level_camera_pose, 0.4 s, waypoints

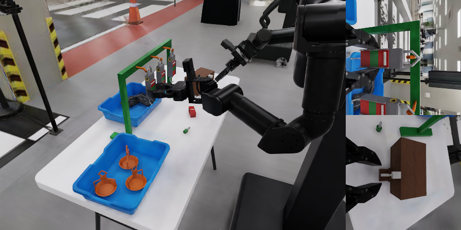R 269 624 1292, -46 82 34, 59 0 80, 43. L -89 488 900, -90 18 40, 40 0 92, 44. Camera 721, 0 57 83, 100 0 0
R567656573454582534559500580043 L478622475410518540540500592044

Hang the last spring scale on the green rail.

R567656573454582534559500580042 L474624475410518539540500592030
